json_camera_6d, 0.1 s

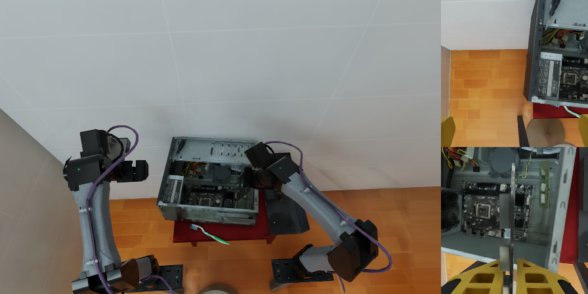R 106 123 879, -24 23 94, 97 15 20, 4. L -299 76 778, 1 10 100, 100 -5 -1, 93. Camera 1108, -2 -57 -82
{"right": {"position": [0.106, 0.123, 0.879], "rotation": [0.095, -0.960, 0.263, 0.967, 0.152, 0.204], "gripper": 0.004}, "left": {"position": [-0.299, 0.076, 0.778], "rotation": [-0.046, -0.994, 0.099, 0.999, -0.047, -0.006], "gripper": 0.093}}

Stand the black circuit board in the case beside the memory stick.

{"right": {"position": [0.104, 0.143, 0.905], "rotation": [0.109, -0.939, 0.325, 0.988, 0.138, 0.067], "gripper": 0.000}, "left": {"position": [-0.298, 0.076, 0.778], "rotation": [-0.046, -0.994, 0.099, 0.999, -0.046, -0.007], "gripper": 0.093}}
